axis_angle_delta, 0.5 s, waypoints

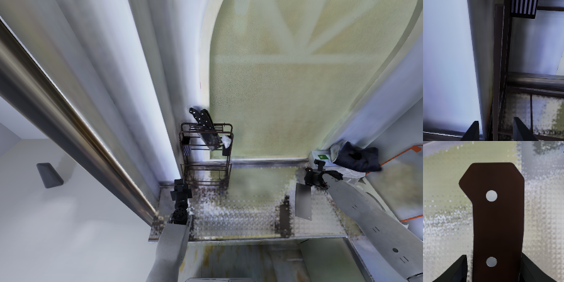R 585 -493 176, 49 -14 -86, -31 -95 -2, 37. L 564 223 187, 96 14 -26, 15 -99 0, 25. Base. Camera 158 60 938, 69 0 -72, 0 -100 0

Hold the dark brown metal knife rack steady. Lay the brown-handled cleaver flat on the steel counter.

right position: -0.8 -4.5 -5.5; rotation: 0.14 0.98 -0.15 5.4; gripper: 0.0
left rotation: -0.81 0.59 0.07 0.1
base: 0.0 0.0 0.0
